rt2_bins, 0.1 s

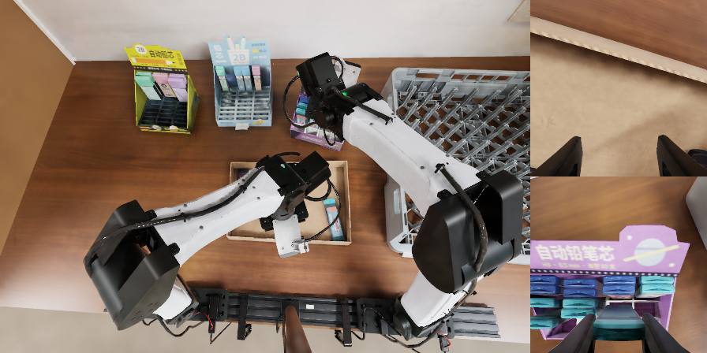R 457 -87 169, 63 -17 -76, -31 -95 -4, 30. L 202 26 76, -1 1 -100, -29 96 1, 44. Camera 40 10 750, 37 9 -93, 5 -100 -7

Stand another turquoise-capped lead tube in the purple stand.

0 128 128 124 125 131 128 201 128 128 128 128 128 128 137
